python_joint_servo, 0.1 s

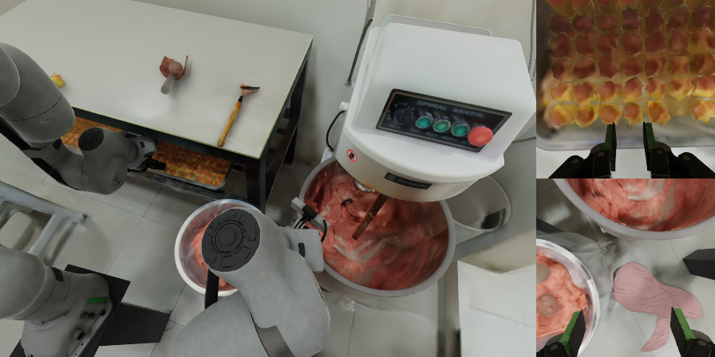R joints -19 -56 84 -132 42 111 68, 188 -52 761, 21 -21 -96, -48 -87 8, 88. L joints 7 33 -1 -150 5 205 5, 486 502 524, 39 -1 -92, -6 -100 -1, 31. Camera 40 -43 1353, 51 12 -85, 24 -97 0
right.servo_j([-0.324, -0.971, 1.462, -2.297, 0.731, 1.929, 1.179])
right.gripper.move(0.088)
left.servo_j([0.117, 0.576, -0.021, -2.620, 0.091, 3.578, 0.092])
left.gripper.move(0.031)

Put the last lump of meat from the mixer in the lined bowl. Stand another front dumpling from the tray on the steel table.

right.servo_j([-0.324, -0.971, 1.461, -2.297, 0.731, 1.927, 1.179])
left.servo_j([0.125, 0.592, -0.039, -2.611, 0.091, 3.586, 0.073])
